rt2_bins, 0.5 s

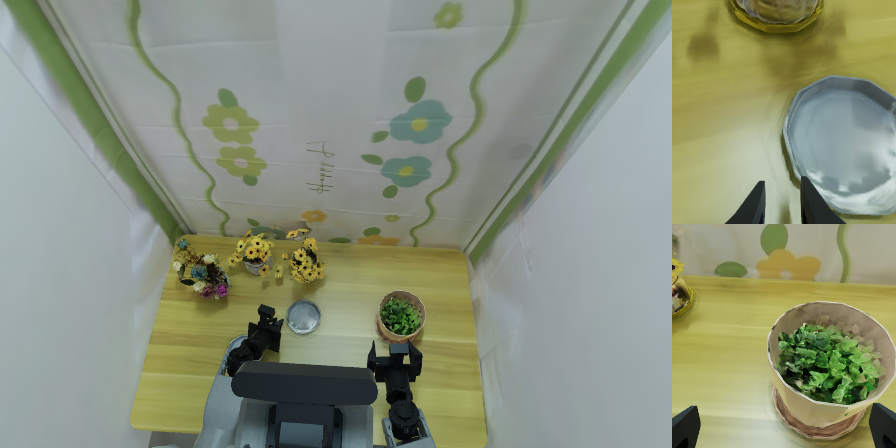R 337 -185 206, 90 6 -44, 7 -100 0, 89. L 426 139 50, 72 -33 -61, -31 -94 13, 18. Camera 64 -33 1323, 49 1 -87, 5 -100 2

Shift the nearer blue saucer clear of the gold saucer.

0 128 128 128 128 128 128 0 148 122 127 110 134 126 200
